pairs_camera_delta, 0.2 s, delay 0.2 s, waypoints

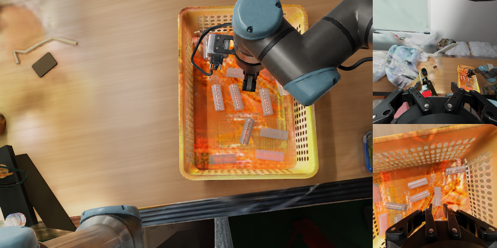R 152 -123 876, 15 14 98, 15 -98 12, 35. L -470 76 264, 10 -33 94, 97 -17 -17, 88. Camera 906, -15 -15 -98

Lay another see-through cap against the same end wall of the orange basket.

R: position x=+2 y=+2 z=+18 rotation rx=-0.1 ry=+0.0 rz=-0.1 grip=-1
